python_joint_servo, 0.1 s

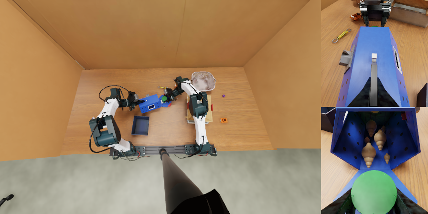R joints 13 144 112 -68 -59 -100, 404 -10 47, -27 81 -52, 95 31 -2, 43. L joints 12 101 63 -43 60 79, 347 175 131, 26 -84 -48, -95 -31 2, 6. Camera 19 35 896, 35 -1 -94, -2 -100 0
right.servo_j([0.235, 2.521, 1.958, -1.182, -1.022, -1.744])
right.gripper.move(0.043)
left.servo_j([0.208, 1.754, 1.095, -0.756, 1.056, 1.380])
left.gripper.move(0.006)

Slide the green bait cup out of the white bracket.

right.servo_j([0.230, 2.529, 1.983, -1.211, -0.996, -1.757])
right.gripper.move(0.000)
left.gripper.move(0.000)
